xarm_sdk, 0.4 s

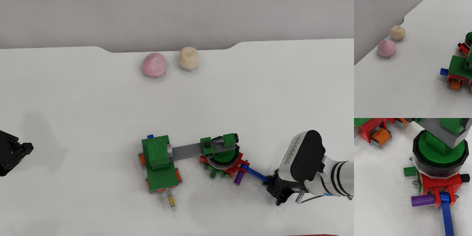R 311 -181 24, 24 38 -89, 85 -53 1, 10. L 348 299 190, 32 -59 -74, -88 -48 0, 0. Camera 95 37 796, 45 -2 -90, -5 -100 0
right.set_servo_cartesian([310.7, -181.0, 23.8, 179.6, -26.8, 58.0])
right.set_gripper_position(139)
left.set_servo_cartesian([347.6, 299.0, 190.3, 180.0, -42.1, -61.1])
left.set_gripper_position(0)

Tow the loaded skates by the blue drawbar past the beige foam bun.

right.set_servo_cartesian([301.6, -177.7, 20.7, 179.7, -29.4, 55.0])
right.set_gripper_position(0)
left.set_servo_cartesian([347.5, 298.9, 190.2, 179.9, -42.1, -61.1])
